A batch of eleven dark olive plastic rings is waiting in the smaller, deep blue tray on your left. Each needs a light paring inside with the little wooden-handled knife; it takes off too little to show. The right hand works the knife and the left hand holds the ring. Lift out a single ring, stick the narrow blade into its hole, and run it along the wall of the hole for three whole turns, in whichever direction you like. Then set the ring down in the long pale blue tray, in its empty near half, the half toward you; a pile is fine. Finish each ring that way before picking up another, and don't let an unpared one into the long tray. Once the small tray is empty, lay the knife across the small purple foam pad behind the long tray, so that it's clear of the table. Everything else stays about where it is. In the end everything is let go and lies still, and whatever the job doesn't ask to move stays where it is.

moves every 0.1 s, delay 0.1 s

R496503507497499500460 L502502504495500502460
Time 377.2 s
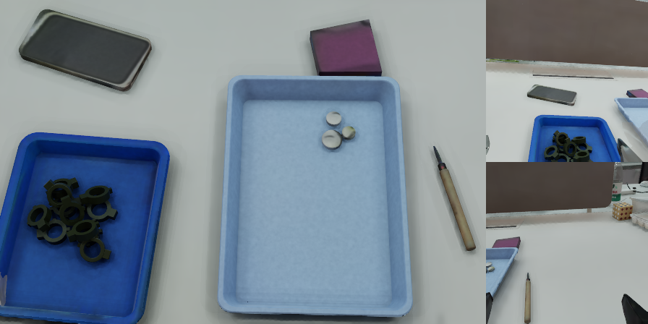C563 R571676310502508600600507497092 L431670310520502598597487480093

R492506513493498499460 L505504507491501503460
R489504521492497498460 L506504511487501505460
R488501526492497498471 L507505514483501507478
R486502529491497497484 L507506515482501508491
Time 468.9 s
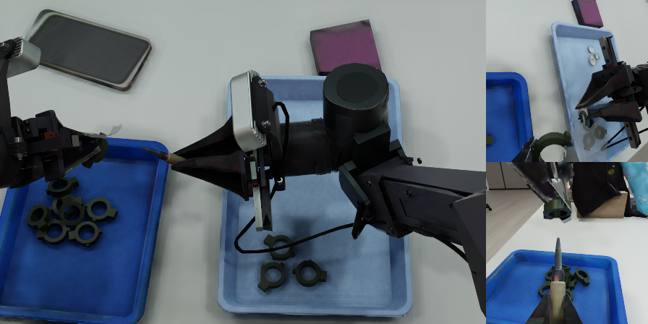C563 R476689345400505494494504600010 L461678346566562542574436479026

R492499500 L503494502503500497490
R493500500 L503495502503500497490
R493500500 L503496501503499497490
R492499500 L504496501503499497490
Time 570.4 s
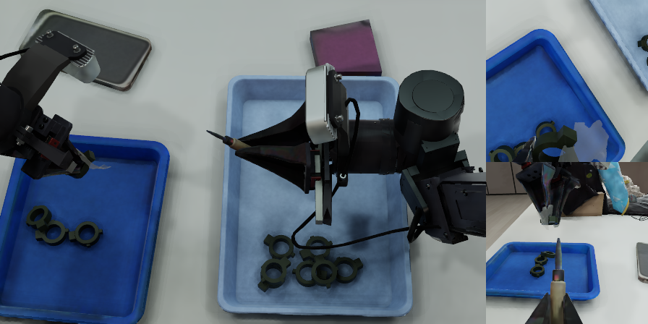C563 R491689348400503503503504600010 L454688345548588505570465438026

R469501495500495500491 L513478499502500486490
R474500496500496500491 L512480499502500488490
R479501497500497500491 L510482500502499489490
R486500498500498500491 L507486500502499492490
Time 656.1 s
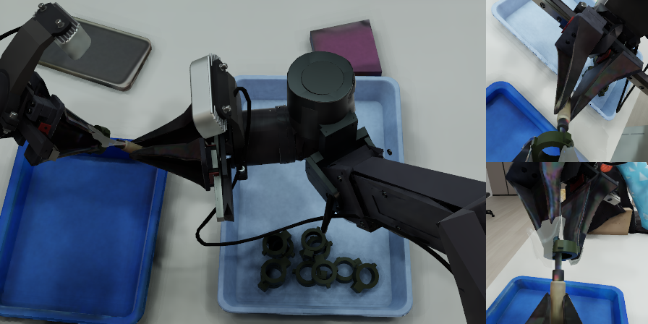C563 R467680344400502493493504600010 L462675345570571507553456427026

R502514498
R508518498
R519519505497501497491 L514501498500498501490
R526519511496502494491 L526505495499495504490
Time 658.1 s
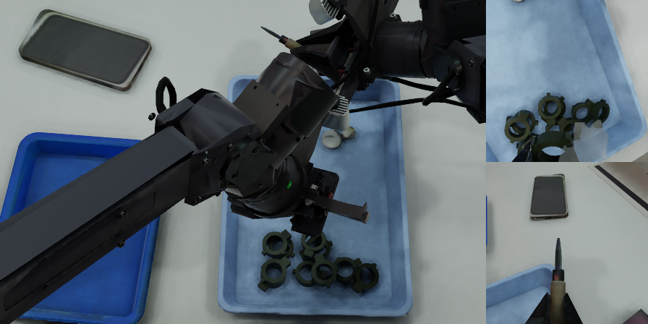C563 R509691381420547537545508589010 L513694333530594516589478460026

R519512513492507491491 L522527495497491506490
R518513512492507491491 L518530496498491506490
R512518513492506491491 L512525498499494503490
R506520512493505492491 L508518499
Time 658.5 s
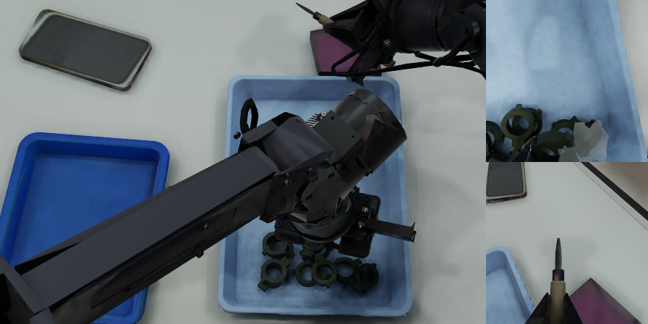C563 R518693391431558543556505582010 L520705331519597515594486470026

R502521508493504493491 L506513502
R500518505493503495491 L506512503
R497512500495501497491 L506507502
R493512498495501498491 L506502502
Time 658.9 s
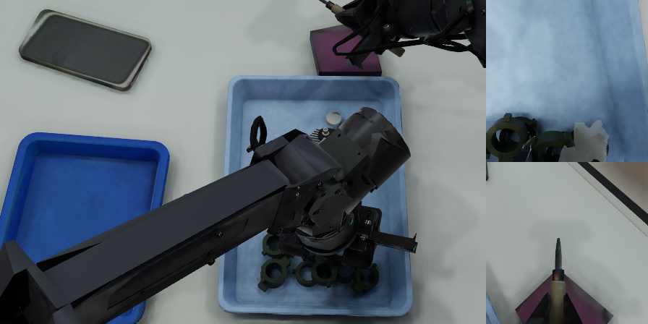C563 R522698397441566546563502578010 L521710331519597515595486472026

R491512499495501498491 L504502500
R490513498495501498491 L503502499
R489513496495500498491 L503502499
R490512497495500499491 L503503499
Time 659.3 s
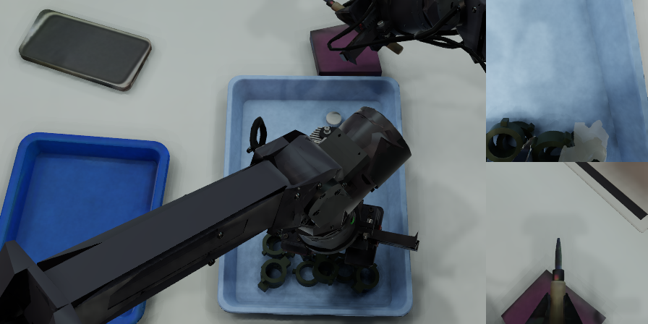C563 R522700400445568548566500575010 L521710332520597516595485472026

R490512497495500499491 L503501499
R491512496495500499491 L503498500
R491510494495499499491 L503498500
R490507492496498500491 L502498500
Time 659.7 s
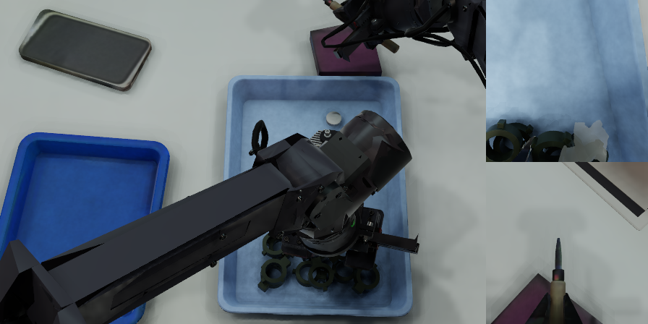C563 R521702402448570548568500574010 L522711331519597515595486472026

R491506491496498500491 L502498500
R490506491496498501491
R491506491496498501491
R491505491497498501491
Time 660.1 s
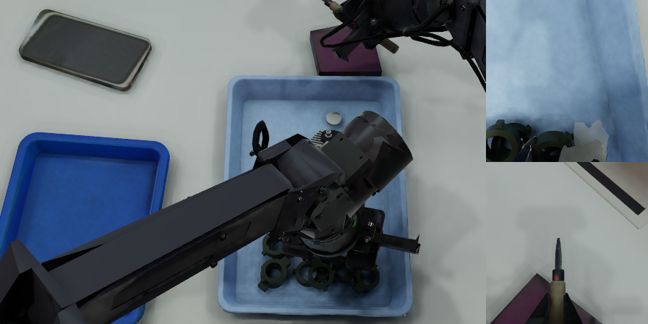C563 R521703402448571548568500573010 L522711331520597515595485472026

R492504493497498501491
R495499497
R498496499
R499502499
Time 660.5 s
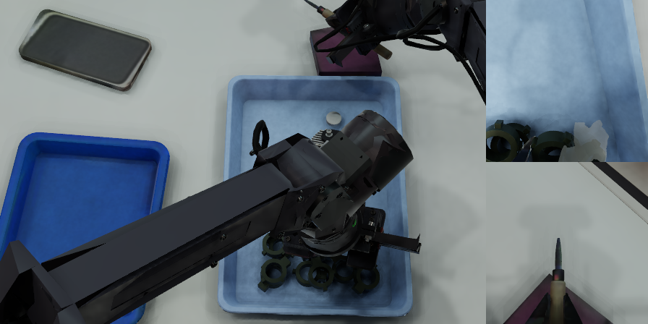C563 R519703400447572546567502574010 L522711331520597516595485472026

R500501499
hold
hold
R499502500 L499500500500500501514
R499505499500499499491 L500500500500500501512
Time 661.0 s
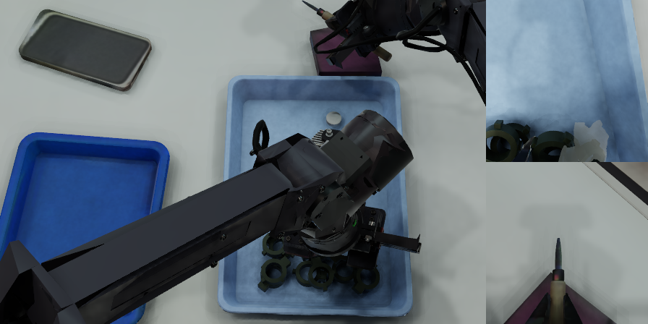C563 R519704399447572545567503574010 L522711331520597516595485472026

R499508499499499498491 L498489499500500501509
R499511499499499497491 L496478499
R499514499499499497491 L485472497501500501500
R500514500 L475470495503500501500
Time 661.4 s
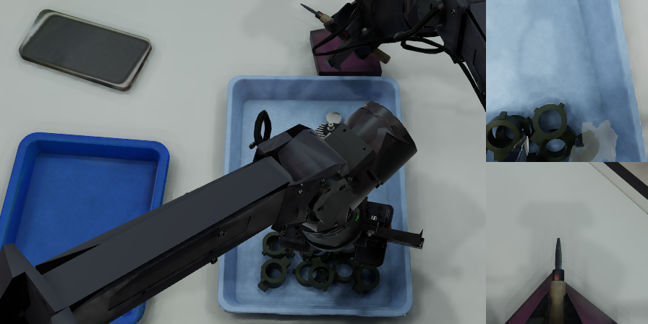C563 R519705399447573544566503575010 L522706331520597515595485472036

R501512500 L473474495504500502500
R502510501 L469483495505501502500
R502509501 L465489493505501502500
R501508501 L466490495505501501500
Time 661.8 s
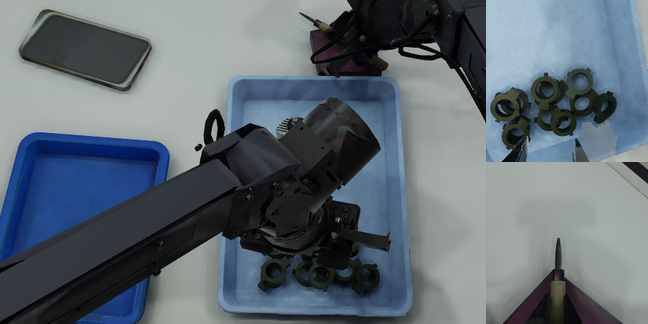C563 R518708399447573543566503575010 L511698327518597518595488471036

R501508501 L467489497506501501500
R501505501 L466490495506501501500
R501504501 L467491495506501501500
R502504501 L467490496506501501500
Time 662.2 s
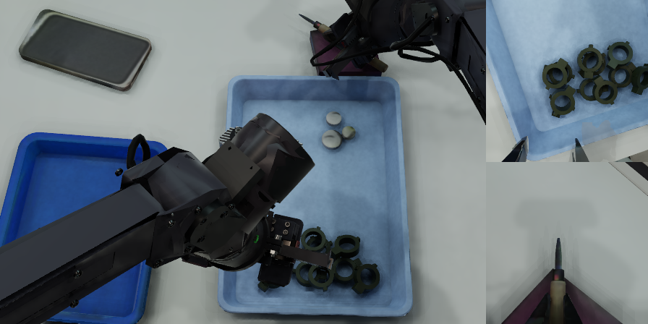C563 R518709399447573543566503575010 L498694323517596523595490470036

R501504501 L465491495505501502500
R501504501 L466491495505501502500
R501504501 L466492494505501502500
R500502500 L465492494505502501500
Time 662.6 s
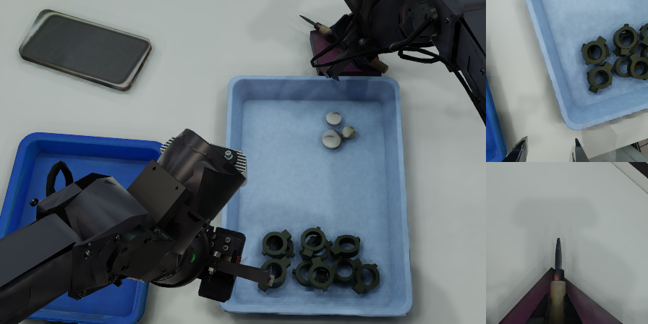C563 R519710399448574543566502575010 L485690320516595528595493469036

L466492495505502501500
L468492495505502502500
L471493494504501502500
L474495495504501502500
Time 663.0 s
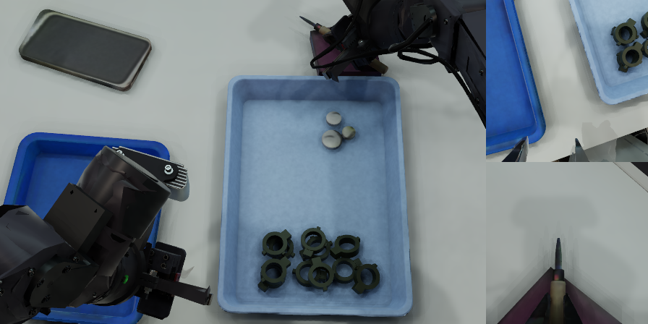C563 R519710399448574544566502575010 L472687317516593533594496467036

L478497495503501502500
L485498497
L487498498
L488499498501501502500
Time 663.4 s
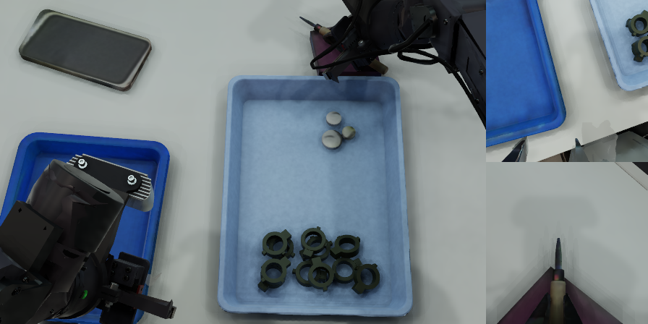C563 R519711399448574543566502575010 L466685315516592536594497466036

L489500497
L491500497
L491500498
L491500498501501501500
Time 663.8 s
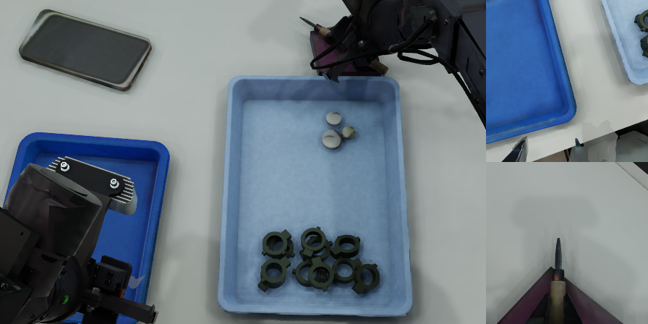C563 R519711399448574543566502575010 L462684314515592537594499465036

L492500497
L494500498
L496501499
L498502499
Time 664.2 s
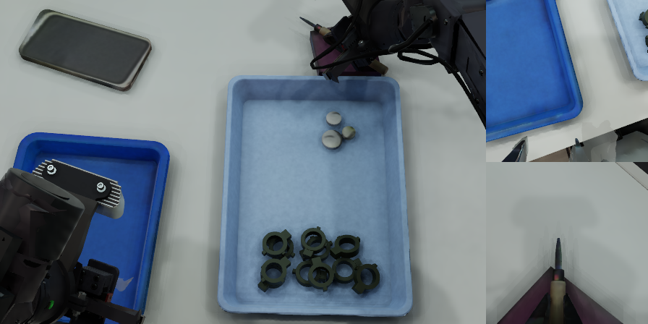C563 R519711399448574543566502575010 L460683313515591539594499465036

L499502499
L499502500
hold
hold
hold
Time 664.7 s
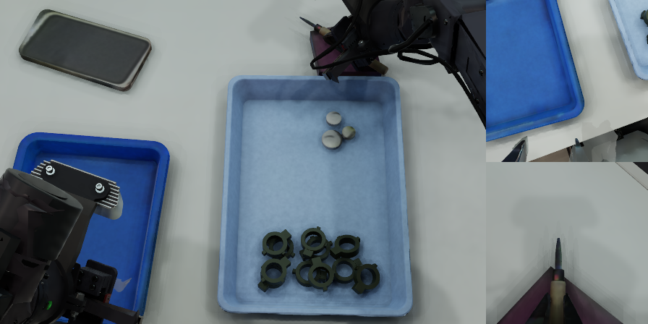C563 R519711399448574543566502575010 L459684313515591538594500465036

hold
R500500500500500500515
R501500500500500500515
R500500500500500500511
hold
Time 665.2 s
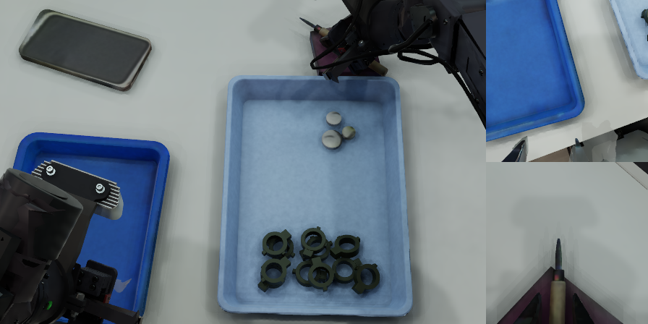C563 R519711399448574543566502575023 L459684313515591538593500464036

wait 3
R500496500
R500493500
R500486500
R500481500
R502474494
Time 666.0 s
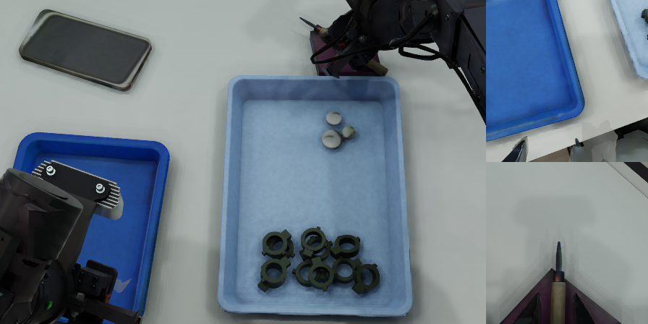C563 R519708399448574544566502575023 L459684313515591538593500464036

R504471487
R509467473
R513467461
R512472463
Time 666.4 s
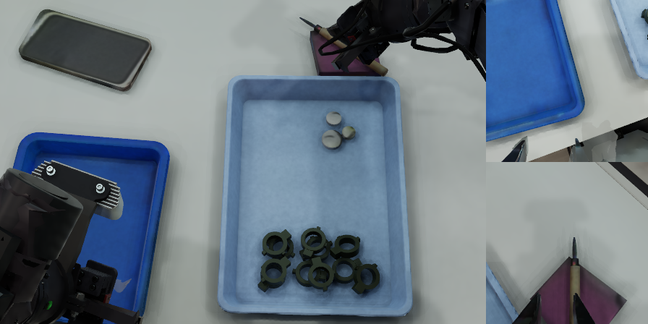C563 R521696391449575542566503575023 L459684313515591538593500464036

R509479472
R508488478
R506492482
R503494488
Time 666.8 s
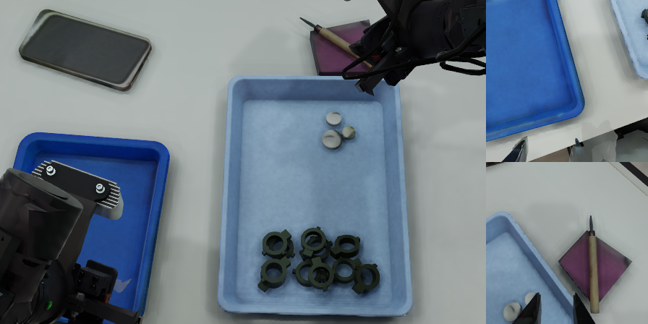C563 R525688380449574544566501575023 L459684313515591538593500464036

R502494490
R502496491
R502496491
R502496493
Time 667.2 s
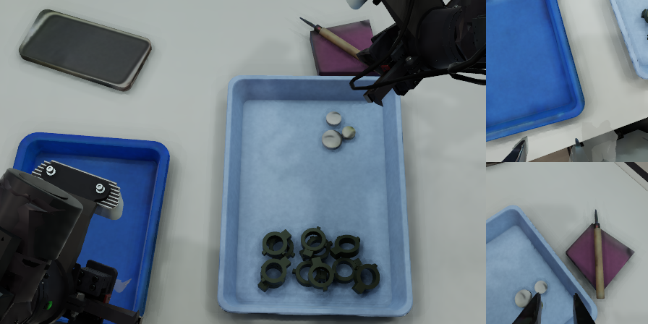C563 R527685376449574544566501575023 L459684313515591538593500464036

R501497493
R501497493
R501497493
R501497495
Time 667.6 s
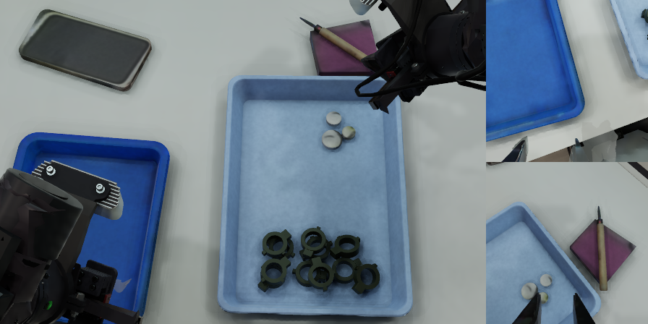C563 R528684373449574544566501575023 L459684313515591538593500464036

R501499497
hold
hold
hold
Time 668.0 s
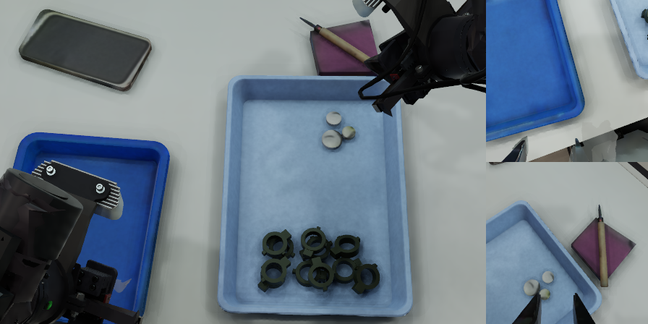C563 R528683372449574544566501575023 L459684313515591538593500464036

hold
hold
hold
hold
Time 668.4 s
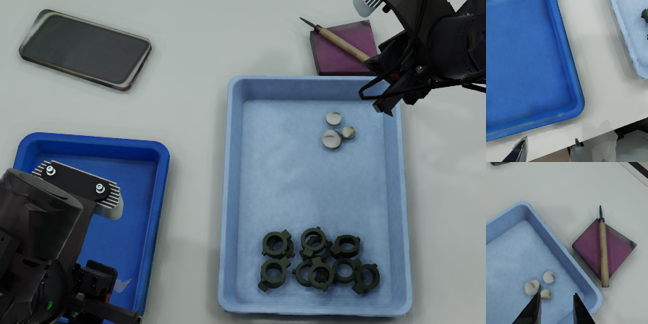C563 R528683372448574544566501575023 L459684313515591538593500464036

hold
hold
hold
hold
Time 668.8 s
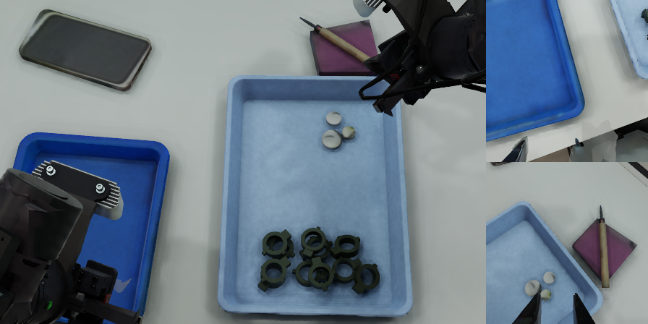C563 R528683372448574544566502575023 L459684313515591538593500464036

hold
hold
hold
